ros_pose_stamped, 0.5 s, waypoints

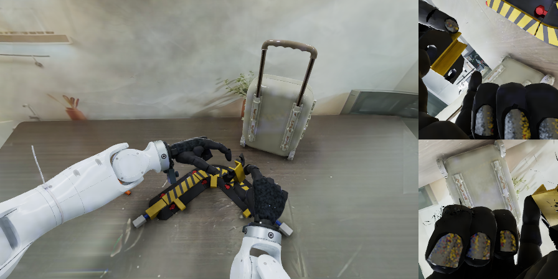R 444 -88 140, 74 63 -24, -68 67 -31, 25, tips 9 -142 199, 9 -171 189, 3 -134 103, 12 -132 88, 23 -131 82. L 469 -27 153, -57 -76 -31, 82 -51 -27, 57, tips -51 126 191, -44 192 187, -32 128 99, -19 132 92, -5 139 85. Camera 79 -11 700, 67 2 -74, 0 -100 -2
right_pose: {position: {x: 0.4438, y: -0.0882, z: 0.1403}, orientation: {x: -0.390, y: 0.683, z: 0.118, w: 0.607}}
right_gripper: {position: 0.0248}
right_thumb: {thumb_x: 0.0088, thumb_y: -0.1423, thumb_z: 0.1988}
right_index: {index_x: 0.0089, index_y: -0.1713, index_z: 0.1894}
right_middle: {middle_x: 0.0026, middle_y: -0.1337, middle_z: 0.1027}
right_ring: {ring_x: 0.0116, ring_y: -0.1325, ring_z: 0.0883}
right_little: {little_x: 0.0226, little_y: -0.1306, little_z: 0.0823}
left_pose: {position: {x: 0.4692, y: -0.0270, z: 0.1535}, orientation: {x: 0.666, y: 0.460, z: -0.558, w: 0.184}}
left_gripper: {position: 0.0566}
left_thumb: {thumb_x: -0.0511, thumb_y: 0.1262, thumb_z: 0.1909}
left_index: {index_x: -0.0435, index_y: 0.1920, index_z: 0.1867}
left_middle: {middle_x: -0.0320, middle_y: 0.1283, middle_z: 0.0989}
left_ring: {ring_x: -0.0194, ring_y: 0.1323, ring_z: 0.0918}
left_little: {little_x: -0.0049, little_y: 0.1387, little_z: 0.0852}

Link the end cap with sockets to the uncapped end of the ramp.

right_pose: {position: {x: 0.4620, y: -0.1068, z: 0.1906}, orientation: {x: -0.406, y: 0.745, z: 0.088, w: 0.522}}
right_gripper: {position: 0.0000}
right_thumb: {thumb_x: 0.0088, thumb_y: -0.1426, thumb_z: 0.1987}
right_index: {index_x: 0.0088, index_y: -0.1716, index_z: 0.1896}
left_pose: {position: {x: 0.4727, y: -0.0648, z: 0.1080}, orientation: {x: 0.766, y: 0.466, z: -0.409, w: 0.171}}
left_gripper: {position: 0.0667}
left_thumb: {thumb_x: -0.0563, thumb_y: 0.1215, thumb_z: 0.1911}
left_index: {index_x: -0.0484, index_y: 0.1977, index_z: 0.1873}
left_little: {little_x: -0.0049, little_y: 0.1387, little_z: 0.0853}
